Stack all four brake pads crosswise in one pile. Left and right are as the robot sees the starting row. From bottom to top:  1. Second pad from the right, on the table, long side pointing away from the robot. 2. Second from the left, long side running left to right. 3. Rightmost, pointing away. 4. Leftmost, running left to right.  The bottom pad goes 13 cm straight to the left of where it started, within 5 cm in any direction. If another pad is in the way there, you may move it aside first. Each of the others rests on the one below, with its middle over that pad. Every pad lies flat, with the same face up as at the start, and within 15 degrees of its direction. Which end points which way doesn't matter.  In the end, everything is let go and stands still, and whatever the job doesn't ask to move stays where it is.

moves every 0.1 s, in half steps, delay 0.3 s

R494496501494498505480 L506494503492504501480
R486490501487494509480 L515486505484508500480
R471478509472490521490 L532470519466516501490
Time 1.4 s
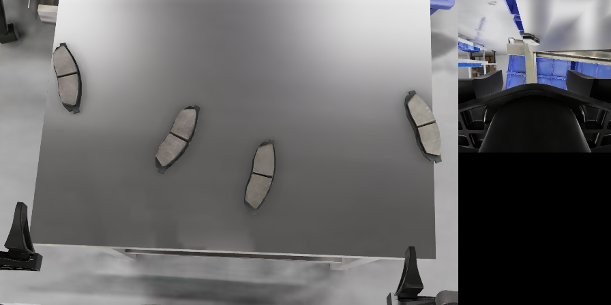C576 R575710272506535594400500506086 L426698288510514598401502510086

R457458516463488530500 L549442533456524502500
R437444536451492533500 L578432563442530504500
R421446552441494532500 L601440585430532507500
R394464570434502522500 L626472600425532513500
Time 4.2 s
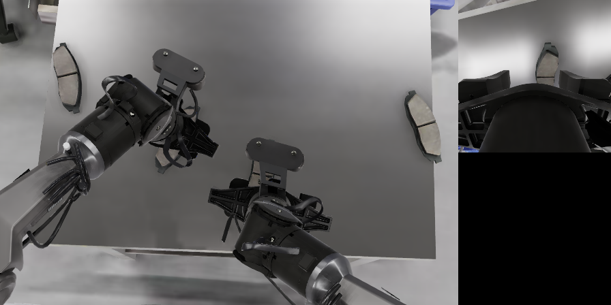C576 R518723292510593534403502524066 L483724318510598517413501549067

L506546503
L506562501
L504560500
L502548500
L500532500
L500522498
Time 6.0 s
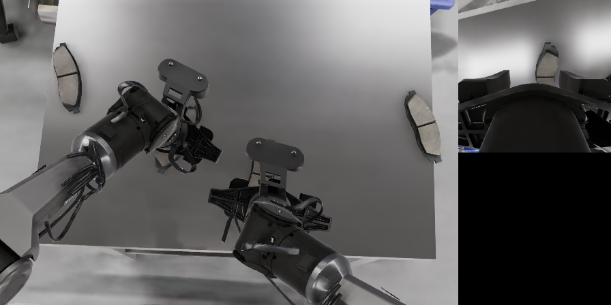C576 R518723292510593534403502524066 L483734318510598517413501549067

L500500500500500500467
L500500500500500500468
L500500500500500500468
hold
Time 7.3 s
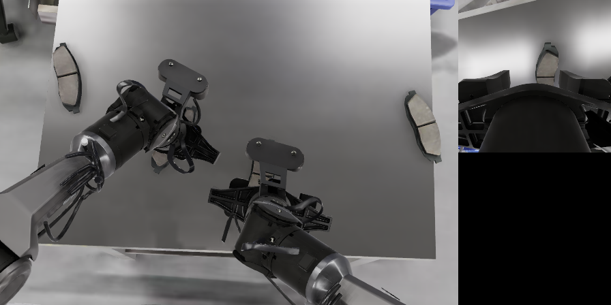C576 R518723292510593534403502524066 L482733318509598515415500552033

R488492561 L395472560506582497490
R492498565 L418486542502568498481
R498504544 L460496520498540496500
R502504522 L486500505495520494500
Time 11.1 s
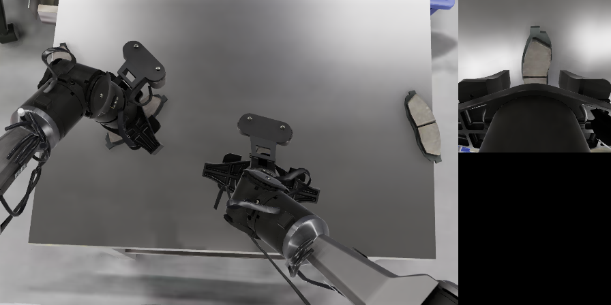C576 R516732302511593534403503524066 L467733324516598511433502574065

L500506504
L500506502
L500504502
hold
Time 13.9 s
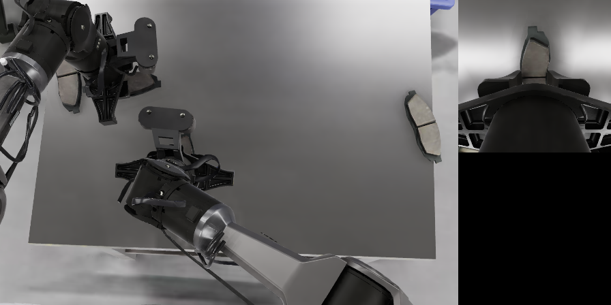C576 R485730305508594533400505508033 L462727336517599500493501600033

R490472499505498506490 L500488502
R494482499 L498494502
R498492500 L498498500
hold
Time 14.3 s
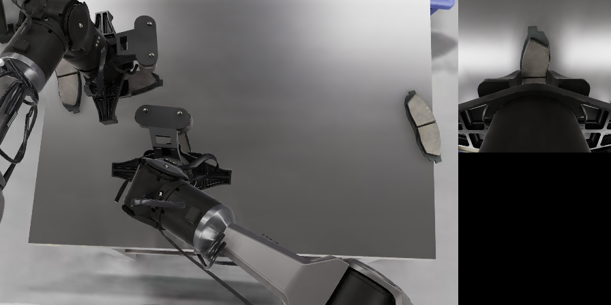C576 R484728305506594535400504507033 L463725336519598501493501600033

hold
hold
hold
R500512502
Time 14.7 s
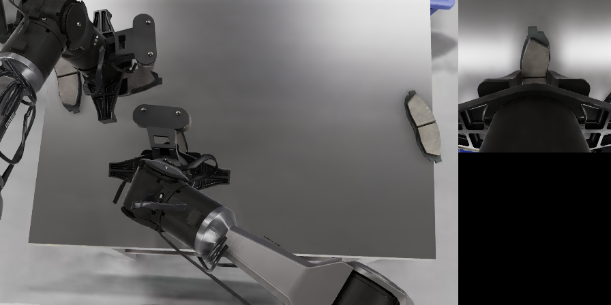C576 R483726305504593535400502506033 L463725336519598501493500600033

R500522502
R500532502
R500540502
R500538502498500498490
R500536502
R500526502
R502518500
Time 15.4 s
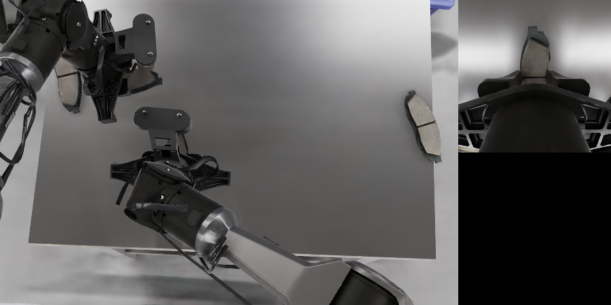C576 R483729305504593536400502506033 L463725336519598501493500600033

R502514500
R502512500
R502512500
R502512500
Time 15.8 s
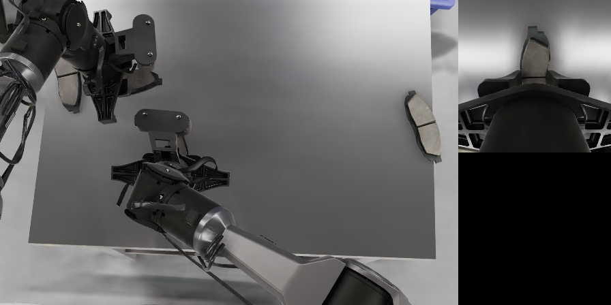C576 R483731305504594535400502505033 L463725336519598501493500600033

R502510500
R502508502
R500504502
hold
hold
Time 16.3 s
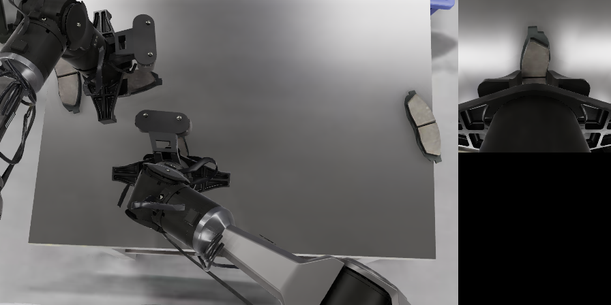C576 R483732305504594535400502505033 L463725336519598501493500600033

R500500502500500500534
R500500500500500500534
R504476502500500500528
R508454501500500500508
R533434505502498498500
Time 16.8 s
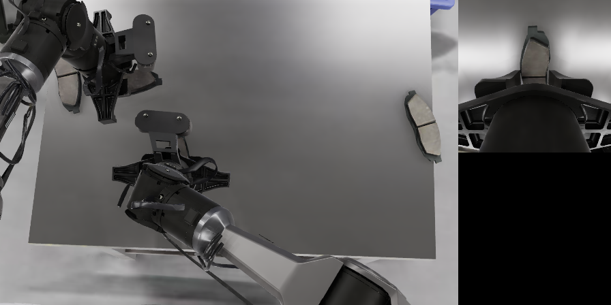C576 R483732305504594535400502505048 L463725336519598501493500600033

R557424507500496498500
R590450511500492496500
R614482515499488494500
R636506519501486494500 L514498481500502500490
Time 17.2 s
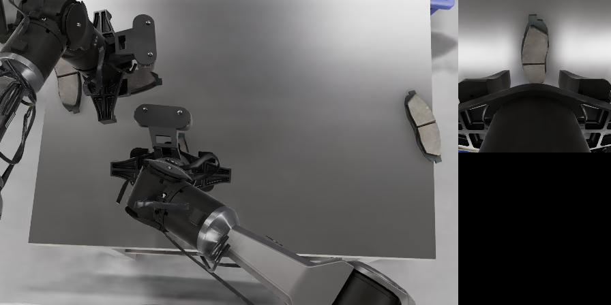C576 R485725306503593537400501505066 L463725336519598501493500600033

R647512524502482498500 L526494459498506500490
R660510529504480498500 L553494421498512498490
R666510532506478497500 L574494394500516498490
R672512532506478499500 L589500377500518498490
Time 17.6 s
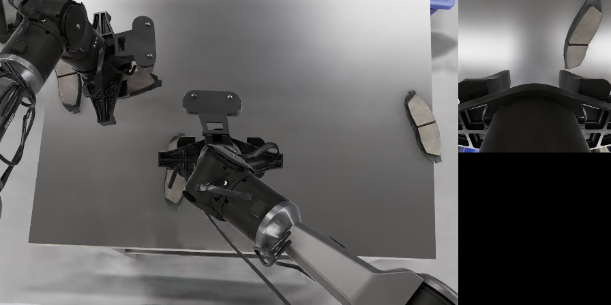C576 R504719309502593538400503500066 L463725334519598500493501600033

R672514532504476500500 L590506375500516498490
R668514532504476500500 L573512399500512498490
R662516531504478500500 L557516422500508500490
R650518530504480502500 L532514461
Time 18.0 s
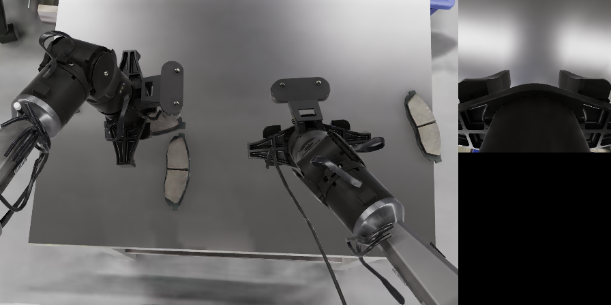C576 R533719315499591541401504490066 L474723317519598498504502600033

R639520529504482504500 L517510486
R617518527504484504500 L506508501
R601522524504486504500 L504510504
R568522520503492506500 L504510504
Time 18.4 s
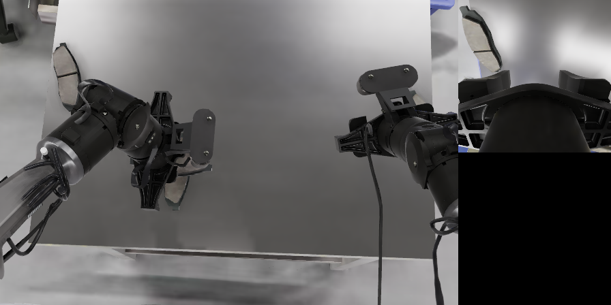C576 R561719319495591542403505478066 L482724304519598497510502600033

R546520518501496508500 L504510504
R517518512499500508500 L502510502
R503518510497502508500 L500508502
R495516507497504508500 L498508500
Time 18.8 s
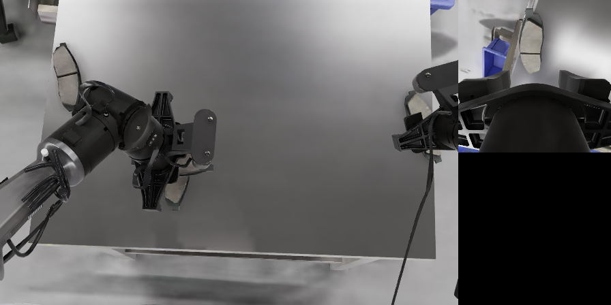C576 R578720322492589544405507469066 L482723304520598497509501600033

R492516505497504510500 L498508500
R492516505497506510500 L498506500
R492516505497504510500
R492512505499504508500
